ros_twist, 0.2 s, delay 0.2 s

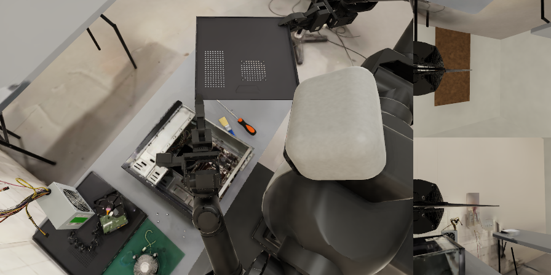R 334 -492 378, 64 77 1, 1 0 -100, 3. L 401 -78 380, 63 -78 0, 0 0 100, 3. Camera 179 203 985, 20 -29 -93, -82 -57 0

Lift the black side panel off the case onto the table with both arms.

right_twist: {linear: {x: -0.015, y: -0.038, z: -0.002}, angular: {x: 0.00, y: -0.01, z: -0.06}}
right_gripper: {position: 0.000}
left_twist: {linear: {x: 0.011, y: -0.043, z: 0.006}, angular: {x: 0.00, y: 0.00, z: -0.08}}
left_gripper: {position: 0.051}
